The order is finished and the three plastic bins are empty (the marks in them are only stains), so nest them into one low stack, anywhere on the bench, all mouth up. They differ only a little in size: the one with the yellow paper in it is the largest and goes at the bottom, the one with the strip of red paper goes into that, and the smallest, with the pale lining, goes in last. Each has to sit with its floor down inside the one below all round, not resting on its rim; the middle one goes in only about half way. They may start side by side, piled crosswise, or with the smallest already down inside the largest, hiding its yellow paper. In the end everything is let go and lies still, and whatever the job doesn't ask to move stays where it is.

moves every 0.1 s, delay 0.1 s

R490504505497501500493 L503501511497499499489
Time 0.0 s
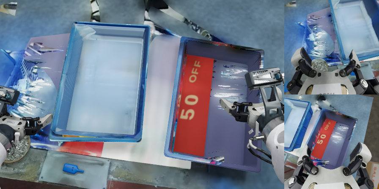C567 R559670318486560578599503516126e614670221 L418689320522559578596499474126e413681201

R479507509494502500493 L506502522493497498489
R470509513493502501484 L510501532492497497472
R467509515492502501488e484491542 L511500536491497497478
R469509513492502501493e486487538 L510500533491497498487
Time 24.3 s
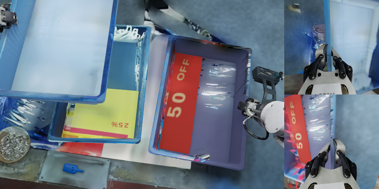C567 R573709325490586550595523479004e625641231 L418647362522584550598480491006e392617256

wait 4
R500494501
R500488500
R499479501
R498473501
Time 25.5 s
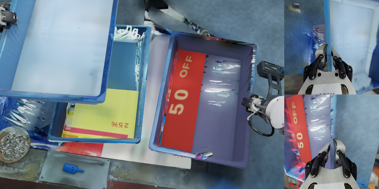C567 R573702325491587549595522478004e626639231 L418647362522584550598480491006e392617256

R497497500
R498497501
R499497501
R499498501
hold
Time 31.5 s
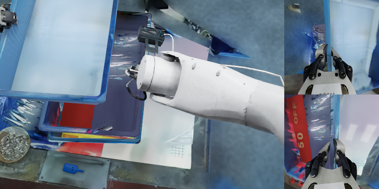C567 R494691346484585550597524490004e563605273 L418647362522584550598480491006e392617256

R500512501e493501500
R501511500
R502509500
R501509499
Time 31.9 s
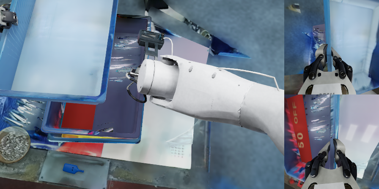C567 R494695347483585550597524491004e562606273 L418647362522584550598480491006e392617256

R500508499
R500508500
R500508500
R500507499
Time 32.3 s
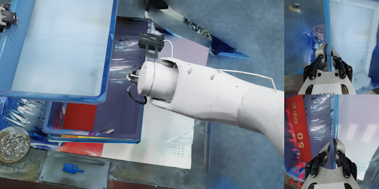C567 R495698347483585550596524490004e561607273 L418647362522584550598480491006e392617256

R500504499
R499502499e496497499
R499502499e496497499
hold
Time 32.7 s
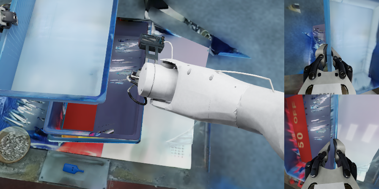C567 R495699347484585550596524490004e561607273 L418647362522584550598480491006e392617256

hold
hold
R499501499500500500524
R500501499500500500524
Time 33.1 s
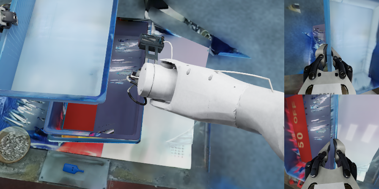C567 R495699347484585550597524490007e560607273 L418647362522584550598480491006e392617256

R500501499500500500518
R501502499
R501502498
R501502499
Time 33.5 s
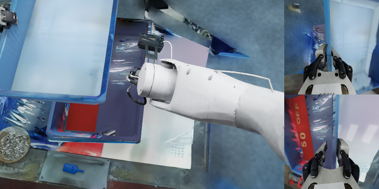C567 R494699347483585550596525490027e560607273 L418647362522584550598480491006e392617256

R501501499
R503490500500500500518
R504480500500500500518
R506468501500500500511 L505505499
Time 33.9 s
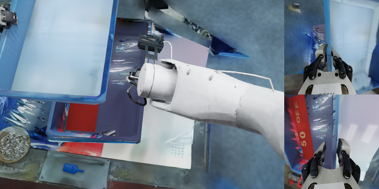C567 R495697346483585550597524491039e561605273 L418647362522584550598480491006e391617256

R506463500 L510511498500501499495
R506468501 L510512497
R515474500500496501500 L514517495e495503494
R525478497500492501500 L519522494500501498495e494505493
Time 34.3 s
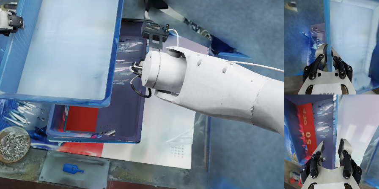C567 R498684345481585549597525494045e566597270 L422651362523583551597479490006e391619255

R527481500501494500500 L518524493
R528488498500493499500 L517525493
R532491496500490500500 L519527493500501499495
R533493498500492500500 L518526493
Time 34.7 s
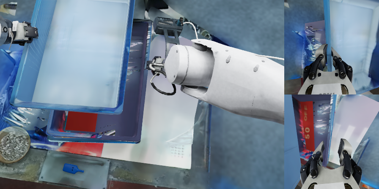C567 R509678344475585547597525506045e576591266 L430661359525583550597477489006e389622253

R529494498500493500500 L513524494
R524495497500492500500e524500493 L510521496500500499495
R523496499500494499500e522502494 L509520496
R516497498500496500500 L507516496
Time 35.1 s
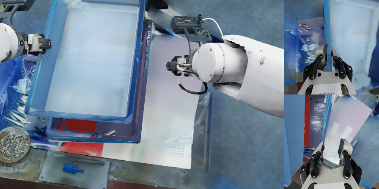C567 R520676343471585544596524516045e585589262 L434669357527582550596476488006e389626252

R511496498500496501500 L505513497
R509498499 L503508499
R508499500500499500500 L502507499
R507499499500498500500 L502507500
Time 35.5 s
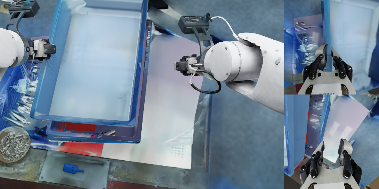C567 R523675342469585543595525520045e589589260 L435672356527583550596476488006e389627252

R508498499500498500500 L502508499
R508498500500498500500 L502508499
R508499500500498500500 L502508499
R508499500500498500500 L503508500
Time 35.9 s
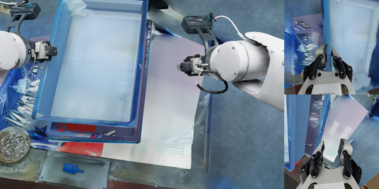C567 R525675342468585542594525523045e590589259 L435675356526583550596476489006e389628251

R506499500 L503505500
R503499500 L502503500
hold
hold
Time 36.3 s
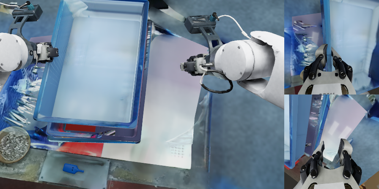C567 R526674342467585541594525524045e591589259 L436676356527583550596476488006e389629251

hold
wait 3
L500510499501500498495
L501520498503499497495
L500526497
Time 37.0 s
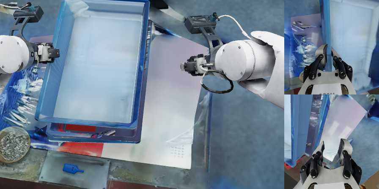C567 R527674342467585541594525524045e591589258 L436678357528581551596475488006e389630251

L500522498500500501495
L500516499
L501514499500500504495
L501512500501500506495
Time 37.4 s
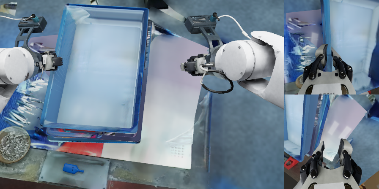C567 R527674342467585541594525524045e591589258 L436687356526581552596476488006e389633250

L503510500500500506495
L503508499500500505495
L502505500500500504495
L501504500500500503495
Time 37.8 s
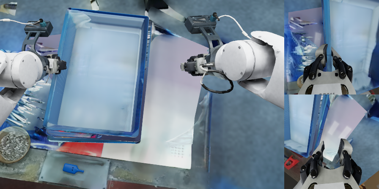C567 R527674342467585541594525524045e591589258 L436691356520583553598484488006e390634251

L502505500500500503495
L501506501501500504495
L502503501
hold
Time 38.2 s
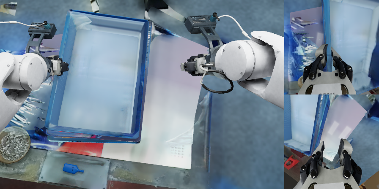C567 R527674342467585541594525524045e591589258 L436693356516583553599489488006e391634251

hold
hold
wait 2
L499499500500500500523
L499499500500500500523
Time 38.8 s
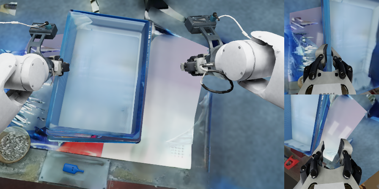C567 R527674342467585541594525524045e591589258 L436693356516583554599489488008e391634251

L499501499499500500517
L499502499
L499502499
hold
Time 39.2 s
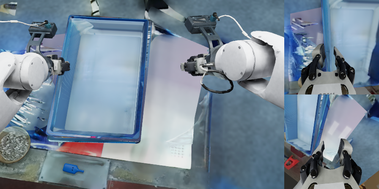C567 R527674342467585541594525524045e591589258 L436693356516583554599489488026e391634252

hold
L498489499500500500519
L496476500500500500519
L492458501501499500512
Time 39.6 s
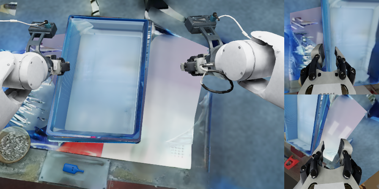C567 R527674342467585541594525524045e591589258 L436689356516584553599489488043e390632251

L490448500
L484446493
L479450486
L480463486
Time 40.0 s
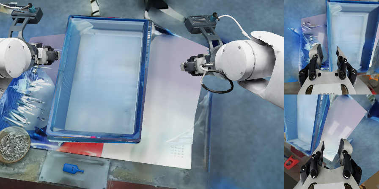C567 R527674342467585541594525524045e591589258 L430670353515584553599489489045e386626249

L485473489e491495488
L493486493e496500494
L497495498
hold
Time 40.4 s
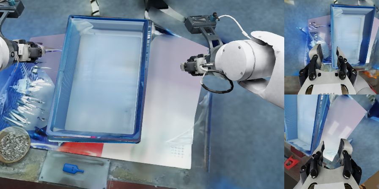C567 R527674342467585541594525524045e591589258 L426663350516583554599489489045e383623245

hold
hold
hold
hold
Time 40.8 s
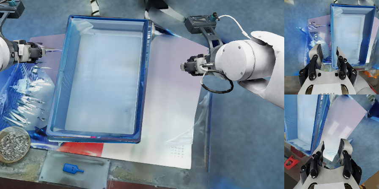C567 R527674342467585541594525524045e591589258 L426663350516583554599489489045e383624245

hold
hold
hold
hold
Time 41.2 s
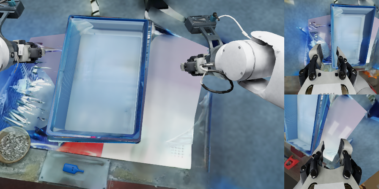C567 R527674342467585541594525524045e591589258 L426663350515583554599489489045e383624245

hold
hold
hold
hold
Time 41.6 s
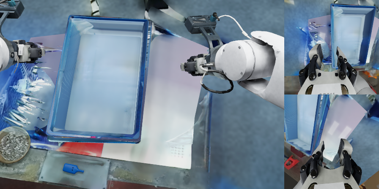C567 R527674342467585541594525524045e591589258 L426663350515583554599489489045e383624245

done
